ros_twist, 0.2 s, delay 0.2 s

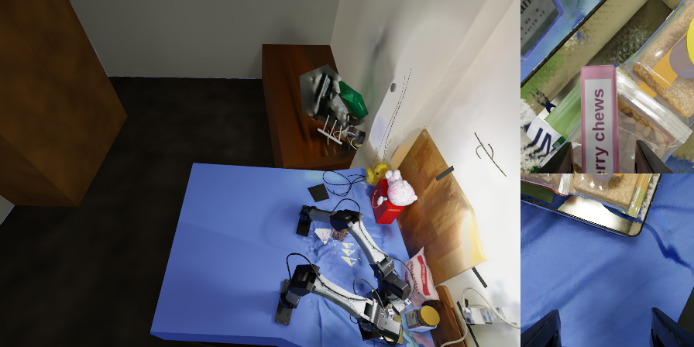R 329 -257 172, 25 12 -96, 41 -91 0, 57. L 438 -120 78, 36 -30 -88, -65 -76 0, 40. Camera -34 -550 1382, -19 59 -78, 95 30 0

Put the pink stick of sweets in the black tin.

right_twist: {linear: {x: 0.000, y: 0.000, z: 0.000}, angular: {x: 0.00, y: 0.00, z: 0.00}}
right_gripper: {position: 0.058}
left_twist: {linear: {x: -0.057, y: 0.051, z: 0.149}, angular: {x: -0.01, y: -0.04, z: 0.00}}
left_gripper: {position: 0.041}
